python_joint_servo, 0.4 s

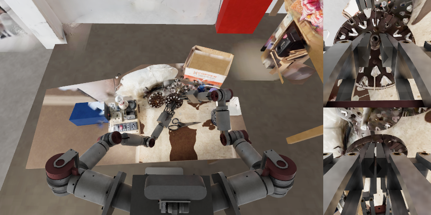R joints 149 -91 -79 -61 16 89 49, 572 -113 122, 40 42 -81, -47 -67 -58, 2. L joints 31 101 44 -43 21 61 -98, 541 -60 77, 88 -46 -15, -42 -56 -72, 13. Camera -2 38 1191, 42 0 -91, 0 -100 1
right.servo_j([2.600, -1.580, -1.381, -1.062, 0.271, 1.552, 0.864])
right.gripper.move(0.002)
left.servo_j([0.542, 1.757, 0.774, -0.759, 0.367, 1.057, -1.718])
left.gripper.move(0.013)

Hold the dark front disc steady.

right.servo_j([2.595, -1.587, -1.413, -1.090, 0.255, 1.545, 0.833])
right.gripper.move(0.000)
left.gripper.move(0.008)
